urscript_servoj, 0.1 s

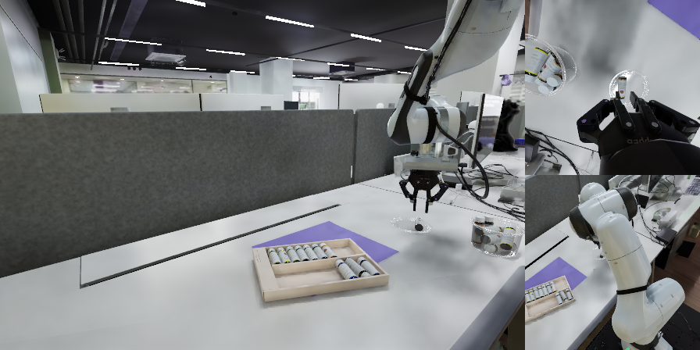R joints -15 45 -21 -105 23 144 18, 510 -372 73, -2 -1 -100, 91 41 -2, 29. Camera 146 504 383, 80 -55 -23, -57 -82 -3
servoj([-0.2696, 0.7819, -0.3687, -1.8410, 0.3964, 2.5126, 0.3108])
rq_move(171)

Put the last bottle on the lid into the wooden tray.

servoj([-0.2693, 0.7873, -0.3698, -1.8355, 0.3927, 2.5095, 0.3147])
rq_move(166)
